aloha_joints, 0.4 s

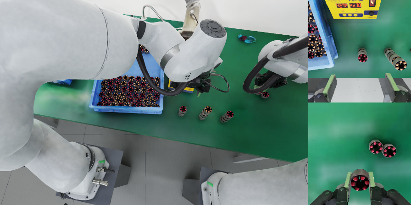R joints 6 11 -21 -134 8 143 -17, 489 -443 102, -2 2 -100, -4 -100 -2, 35. L joints -23 1 -25 -130 2 131 -49, 345 -77 193, -1 2 -100, 2 -100 -2, 91. Camera -2 -3 831, 40 8 -91, 19 -98 0
[-0.398, 0.025, -0.439, -2.277, 0.031, 2.282, -0.849, 1.00, 0.106, 0.195, -0.371, -2.342, 0.138, 2.497, -0.298, 0.38]

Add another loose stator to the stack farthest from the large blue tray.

[-0.345, -0.157, -0.355, -2.443, -0.067, 2.293, -0.629, 1.00, 0.161, -0.082, -0.365, -2.592, -0.050, 2.512, -0.102, 0.00]
